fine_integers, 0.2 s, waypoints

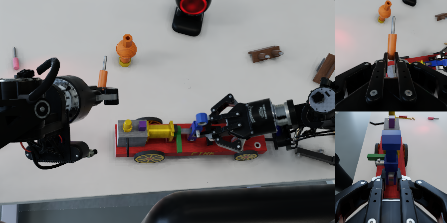R 313 -35 98, 1 87 -50, 100 0 1, 20. L 344 189 219, 49 -39 -78, -18 -92 34, 15. Camera 3 197 883, 41 -18 -89, -9 -98 16
31274,-3536,9836,-15833,-15925,-9256,2044,34443,18929,21905,26437,-1126,7540,1493

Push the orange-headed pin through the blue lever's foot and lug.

31311,-3510,9831,-15912,-15909,-9123,0,33427,16367,26080,25107,-1365,8552,0
